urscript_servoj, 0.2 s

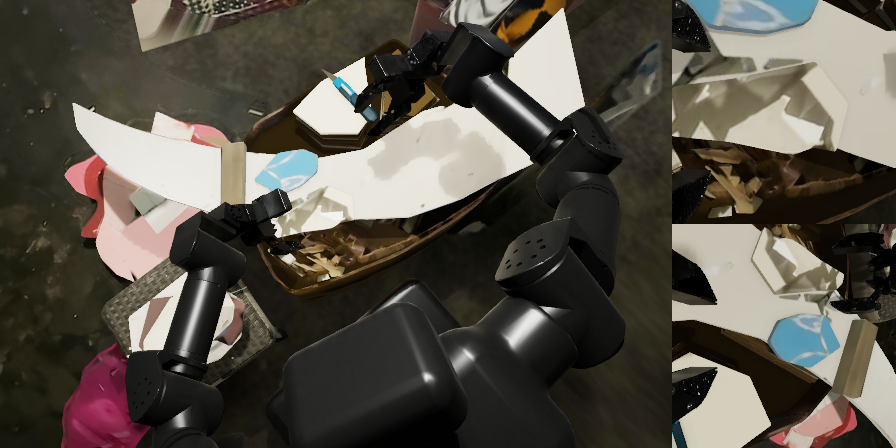R joints -20 -52 18 -75 -4 6 75, 457 -357 124, 15 59 -80, 97 -25 -1, 29. L joints -49 11 -74 -60 -1 16 -59, 410 -86 17, -18 -50 -85, -95 33 1, 68. Camera 151 -6 1142, 16 -14 -98, -65 -76 0
servoj([-0.3524, -0.9090, 0.3222, -1.3102, -0.0733, 0.0984, 1.3094]) # right
rq_move(165) # right
servoj([-0.8598, 0.1864, -1.2911, -1.0550, -0.0261, 0.2757, -1.0373]) # left
rq_move(44) # left

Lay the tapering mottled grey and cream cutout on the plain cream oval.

rq_move(163) # right
servoj([-0.8620, 0.1840, -1.2946, -1.0508, -0.0263, 0.2679, -1.0399]) # left
rq_move(146) # left
